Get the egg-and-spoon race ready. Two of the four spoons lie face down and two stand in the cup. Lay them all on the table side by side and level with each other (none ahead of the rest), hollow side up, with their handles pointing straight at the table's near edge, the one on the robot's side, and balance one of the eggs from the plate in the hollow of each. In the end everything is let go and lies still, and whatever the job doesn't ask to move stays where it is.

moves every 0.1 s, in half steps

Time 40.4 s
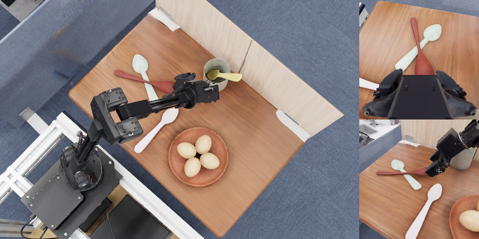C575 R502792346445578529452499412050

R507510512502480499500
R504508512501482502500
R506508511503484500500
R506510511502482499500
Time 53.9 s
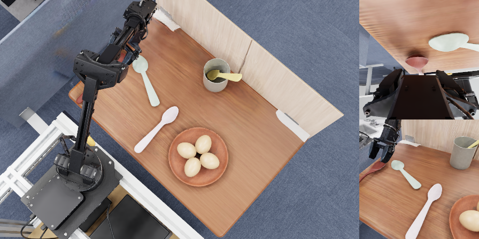C575 R465795370447563444435511575050

R513492500500536480500
R513492500500536480500
R513492500498534481500
R513492500500534480500
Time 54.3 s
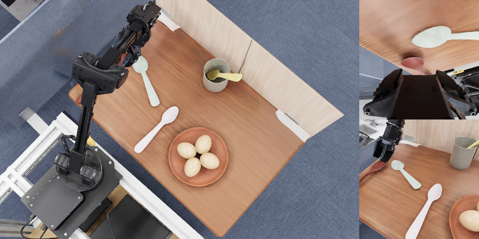C575 R467794369445571456457521588050

R511492501500536480500
R513492500498536481500
R514492502500534480500
R514492499500534480500
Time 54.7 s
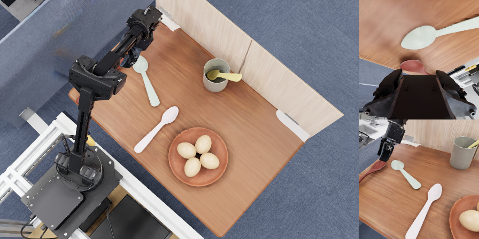C575 R469793369447578467483528595050

R516494498498534478500
R516494498498534478500
R514494499500534480500
R516494498498534478500
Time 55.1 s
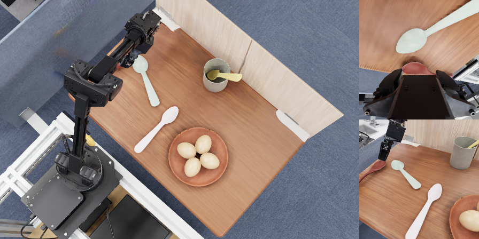C575 R471793370452585479511530595050

R518494496498534478500
R516496498498532478500
R514496499498532478500
R512498499498532478500
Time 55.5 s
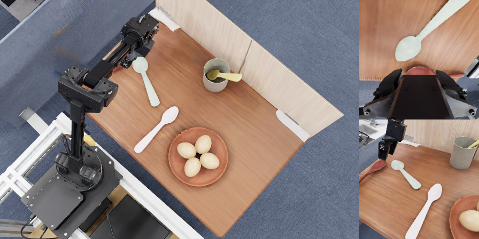C575 R473793369461591487537528588050

R507498499498530478500
R508498501498530478500
R513498500498532478500
R512500499498532478500
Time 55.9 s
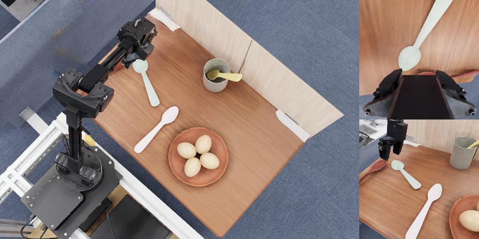C575 R476793369473596493562523575050

R508502501498530478500
R508504501500530480500
R508506501500530480500
R509508498497530480500
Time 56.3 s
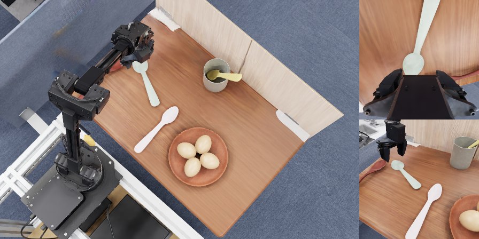C575 R479795368486599496581514557050

R508510501497530480500
R506510501499522483500
R504512499499516488500
R502512499497514490500
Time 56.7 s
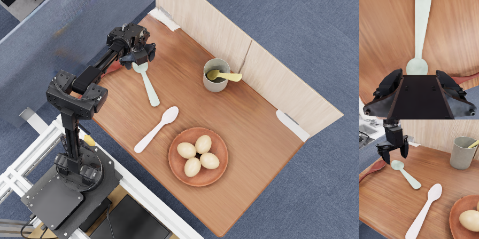C575 R480797368496600495590505542050

R504510499498510491500
R503510500499510493500
R506510501498514491500
R503508500498508494500
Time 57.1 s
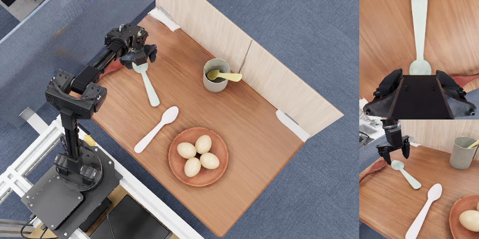C575 R481797368501600495594500534050

R498504501
hold
hold
hold
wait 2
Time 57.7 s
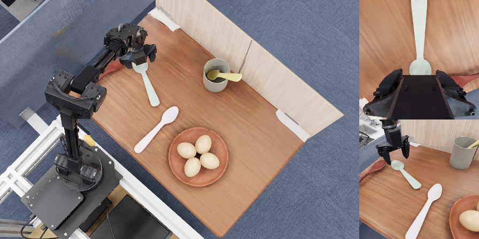C575 R481797368502600495594500534050

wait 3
R499508498
R498514497500498500500
R498514494
R498514494
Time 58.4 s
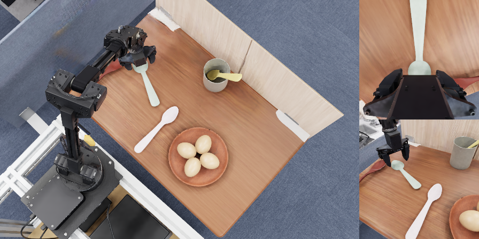C575 R481799368502600496594499535050

R499516496
R499514498
R499514498
R500516497
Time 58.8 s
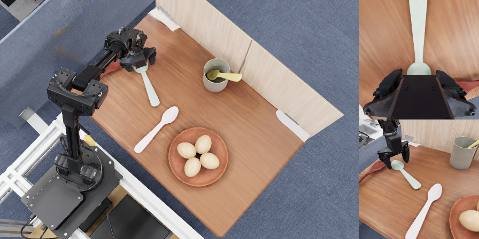C575 R480801368502600496594499535050

R500512497
R500512497
R500512500
R500514497
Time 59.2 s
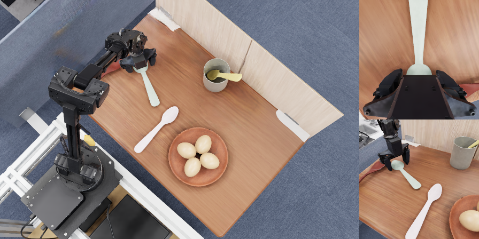C575 R480803368503600496594499535050

R500500500
R500500500
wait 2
R499504498500500500460
R500502500500500500460
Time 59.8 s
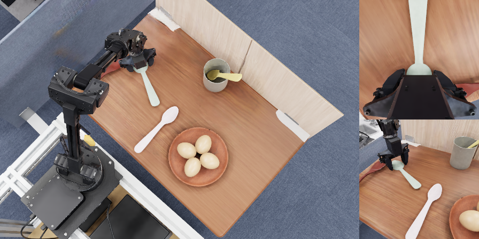C575 R480803368503600496593499536042

R502502499500500500460
R502502499500500500460
R502502499500500500460
R503500495485500494490
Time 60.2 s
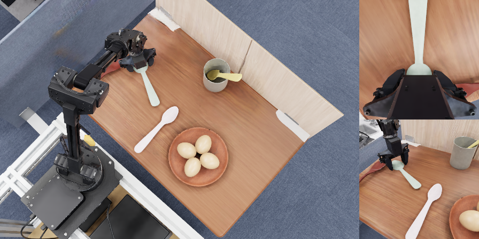C575 R480803368504600495593498535042

R509500488470500488490
R506504485465500487490
R505504486465500487490
R505506484463500488490
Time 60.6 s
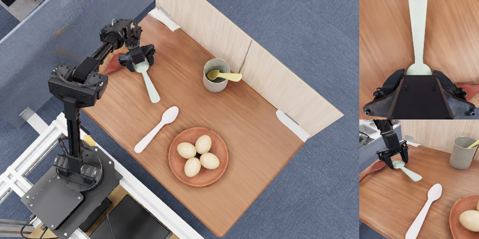C575 R481802367514596476593496537042

R504510482461500490490
R506510475460500488490
R507512469460500488490
R507512467459502489490
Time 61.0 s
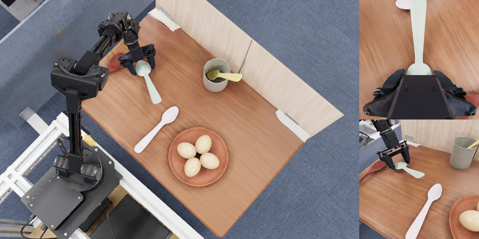C575 R483801364522587457593495537042

R507512469459502489490
R503514478474500495490
R502514480478500497490
R504510479475502494490
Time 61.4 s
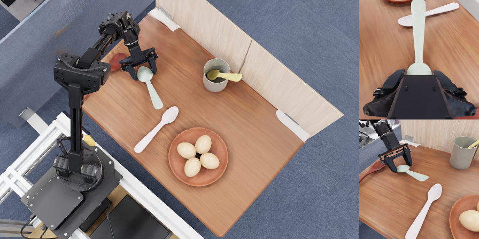C575 R484801359528573438593497537042

R504512479474502493490
R502510480474502493490
R502512480472502494490
R504512482472500494490
